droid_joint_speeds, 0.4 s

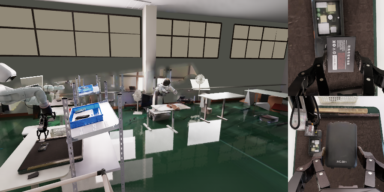R joints 116 -71 -83 48 -62 -78 26, 455 34 376, -2 58 -82, 100 4 1, 60. L joints -74 52 62 -73 103 78 -27, 306 179 94, -9 -29 -95, -100 3 8, 52. Camera 898 -1632 938, 32 92 -21, 95 -33 0

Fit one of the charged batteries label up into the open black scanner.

[0.00, 0.00, 0.00, 0.00, 0.00, 0.00, 0.00, 0.51, 0.00, 0.33, 0.03, 0.17, 0.10, -0.10, -0.23, 0.62]
